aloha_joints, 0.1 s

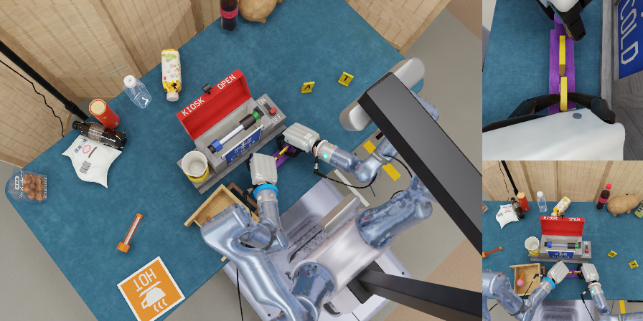R joints 37 -96 8 -112 -38 76 -38, 335 -119 38, -2 50 -86, 100 4 0, 6, tips -2 85 126, 1 117 132, -11 89 83, -29 88 80, -49 93 78. L joints -96 -100 7 -111 12 79 54, 328 -14 53, 1 -1 -100, 71 -71 1, 21, tips 8 72 133, 10 117 139, 16 85 84, 33 86 78, 51 92 73. Camera 204 194 1292, 16 -15 -98, -66 -75 1
[-1.670, -1.746, 0.130, -1.934, 0.205, 1.380, 0.934, 0.20, 0.008, 0.072, 0.133, 0.010, 0.117, 0.139, 0.016, 0.085, 0.084, 0.033, 0.086, 0.078, 0.051, 0.092, 0.073, 0.643, -1.670, 0.146, -1.949, -0.657, 1.334, -0.655, 0.06, -0.002, 0.085, 0.126, 0.001, 0.117, 0.132, -0.011, 0.089, 0.083, -0.029, 0.088, 0.080, -0.049, 0.093, 0.078]

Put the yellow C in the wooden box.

[-1.670, -1.746, 0.132, -1.935, 0.201, 1.375, 0.936, 0.00, 0.008, 0.072, 0.133, 0.010, 0.117, 0.139, 0.016, 0.085, 0.084, 0.033, 0.086, 0.078, 0.051, 0.092, 0.073, 0.604, -1.578, 0.115, -1.947, -0.709, 1.268, -0.585, 0.00, -0.002, 0.086, 0.126, 0.001, 0.117, 0.132, -0.011, 0.089, 0.083, -0.029, 0.088, 0.080, -0.049, 0.093, 0.078]
